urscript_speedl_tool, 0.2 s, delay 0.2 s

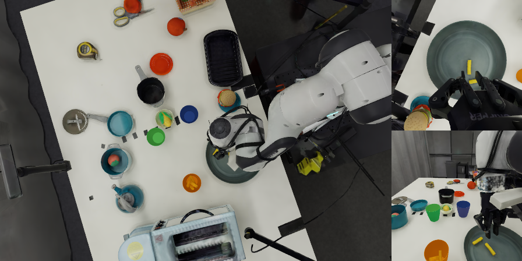R 142 1291 26, 19 97 -17, -69 1 -72, 34. Camera 1369, 0 100 8, 100 0 0

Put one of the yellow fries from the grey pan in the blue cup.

speedl(in_tool([0.000, 0.000, 0.000, 0.00, 0.00, 0.00]), a=5)
rq_move(157)
